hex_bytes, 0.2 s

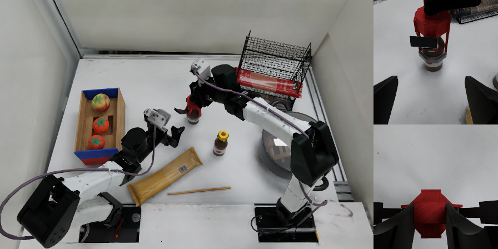R 33 771 561, -66 49 57, 65 0 76, 32. L -45 789 452, 59 9 80, 81 -1 -59, 79. Camera 951, 1 87 49, 100 -1 0

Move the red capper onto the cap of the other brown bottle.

87A8007C6800800800FFF8007FA80080080080016E
